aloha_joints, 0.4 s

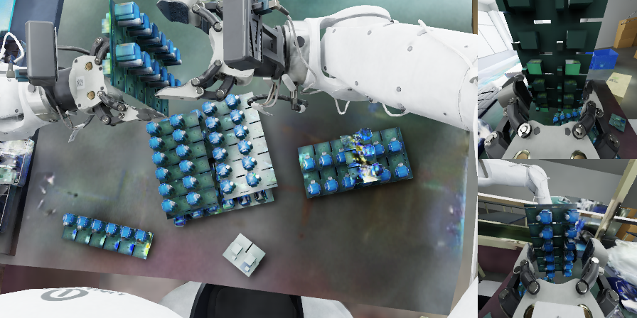R joints -160 56 130 -87 -29 -26 -70, 408 -3 363, -7 96 26, 98 2 17, 101. L joints -16 -56 55 -92 24 -10 67, 404 16 311, 10 -98 16, -98 -13 -17, 100. Camera 146 -200 843, 25 18 -95, 5 -98 -17
[-0.281, -0.972, 0.953, -1.613, 0.420, -0.170, 1.169, 0.83, -2.795, 0.983, 2.263, -1.525, -0.498, -0.451, -1.219, 0.84]

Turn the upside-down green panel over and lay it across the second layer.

[-0.281, -0.972, 0.953, -1.613, 0.420, -0.170, 1.169, 0.49, -2.799, 1.002, 2.272, -1.529, -0.480, -0.440, -1.202, 0.81]
